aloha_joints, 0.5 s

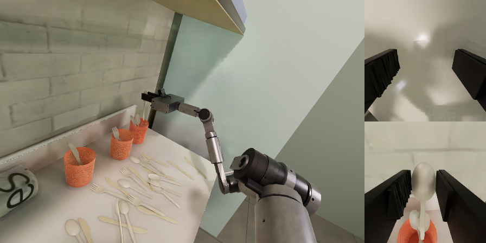R joints 127 -50 -42 -86 65 55 -31, 814 -555 251, 96 22 -18, 22 -98 0, 32. L joints 7 106 -132 -113 86 147 -23, 409 448 41, -27 3 -96, 96 -5 -27, 72. Base. Head -50 36. Camera 239 -31 575, 49 -75 -46, -70 -64 30
[0.122, 1.854, -2.306, -1.973, 1.495, 2.568, -0.395, 1.00, 2.209, -0.877, -0.726, -1.495, 1.137, 0.958, -0.543, 0.44, 0.000, 0.000, 0.000, -0.872, 0.628]

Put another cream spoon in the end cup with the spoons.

[0.122, 1.854, -2.306, -1.973, 1.496, 2.568, -0.395, 0.99, 2.185, -0.920, -0.719, -1.476, 1.167, 0.915, -0.620, 0.40, 0.000, 0.000, 0.001, -0.872, 0.628]
